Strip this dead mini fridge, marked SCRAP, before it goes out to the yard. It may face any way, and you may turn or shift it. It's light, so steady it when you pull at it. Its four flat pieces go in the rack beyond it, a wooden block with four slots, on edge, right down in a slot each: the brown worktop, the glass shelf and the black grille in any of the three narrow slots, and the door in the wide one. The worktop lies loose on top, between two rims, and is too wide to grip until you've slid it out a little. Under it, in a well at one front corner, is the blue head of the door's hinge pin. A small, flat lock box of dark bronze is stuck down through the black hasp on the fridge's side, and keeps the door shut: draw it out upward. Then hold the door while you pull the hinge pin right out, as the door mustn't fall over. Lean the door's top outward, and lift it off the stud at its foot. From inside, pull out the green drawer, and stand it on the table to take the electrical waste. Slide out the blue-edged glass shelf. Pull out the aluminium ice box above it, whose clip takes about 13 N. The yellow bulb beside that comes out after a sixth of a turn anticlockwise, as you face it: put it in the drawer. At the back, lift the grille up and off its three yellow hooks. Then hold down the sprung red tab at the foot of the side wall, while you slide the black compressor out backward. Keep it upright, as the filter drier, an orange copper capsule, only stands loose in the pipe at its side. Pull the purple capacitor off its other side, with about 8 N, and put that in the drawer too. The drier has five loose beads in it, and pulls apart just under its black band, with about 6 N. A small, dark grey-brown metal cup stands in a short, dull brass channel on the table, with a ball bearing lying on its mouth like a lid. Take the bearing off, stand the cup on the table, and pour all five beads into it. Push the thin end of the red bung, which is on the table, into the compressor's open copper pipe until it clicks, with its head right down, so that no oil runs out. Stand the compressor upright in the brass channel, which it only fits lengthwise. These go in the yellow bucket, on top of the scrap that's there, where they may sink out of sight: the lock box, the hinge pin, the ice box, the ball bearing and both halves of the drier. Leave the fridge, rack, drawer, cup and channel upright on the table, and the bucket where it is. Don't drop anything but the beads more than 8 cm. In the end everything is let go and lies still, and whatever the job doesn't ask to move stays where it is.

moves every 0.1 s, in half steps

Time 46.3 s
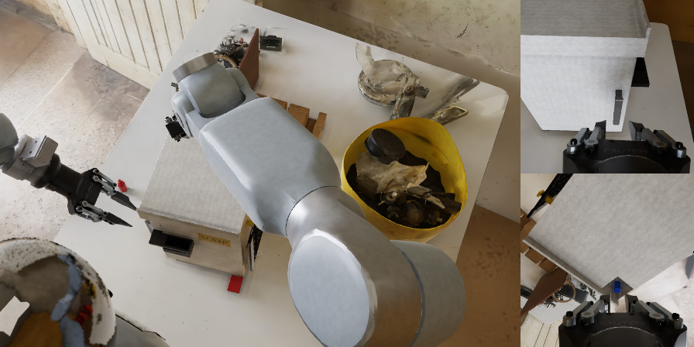C562 R472715386475587543413499450021e531613281 L445751356569570481474500403033e320682319

hold
hold
L513516495
L525530491
L528532484498500501500
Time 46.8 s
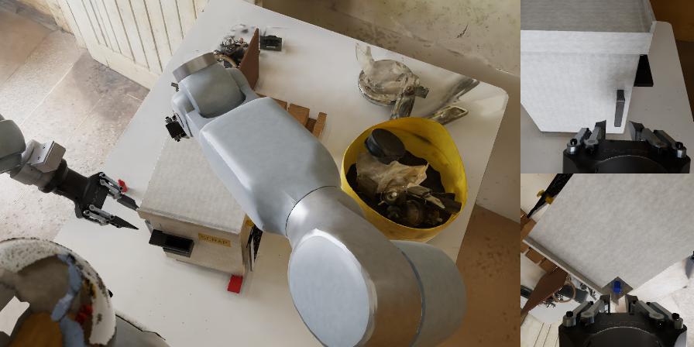C562 R472715386475587543413499450021e531613281 L448755356569570483475501403033e321682322

L521526488
L515518489
L512514493
L512512493
